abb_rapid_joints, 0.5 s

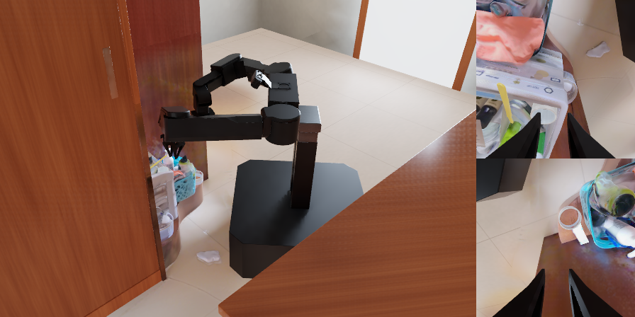R joints -73 51 86 -103 -63 64 76, 468 -236 318, 3 -3 -100, 89 45 1, 25. L joints 91 -10 -110 76 73 -48 -69, 562 16 326, 8 14 -99, -88 47 -1, 28. Torso joints 300. Base. Camera 173 1504 1344, 6 -82 -56, -100 -7 0
T_ROB_R: MoveAbsJ [-73.3,51.5,85.9,-102.9,-63.2,64.1,76.2], vmax, fine, tool0;
T_ROB_R: g_MoveTo 25.4;
T_ROB_L: MoveAbsJ [91.4,-9.6,-110.1,76.4,72.9,-48.2,-69.5], vmax, fine, tool0;
T_ROB_L: g_MoveTo 28.4;
Set_torso [300.0];
Set_base [0.0,0.0,0.0];

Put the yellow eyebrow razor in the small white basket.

T_ROB_R: MoveAbsJ [-77.0,49.5,88.7,-102.2,-56.1,72.4,68.8], vmax, fine, tool0;
T_ROB_R: g_MoveTo 26.7;
T_ROB_L: MoveAbsJ [91.4,-2.7,-108.6,63.8,67.0,-62.8,-63.8], vmax, fine, tool0;
T_ROB_L: g_MoveTo 29.7;
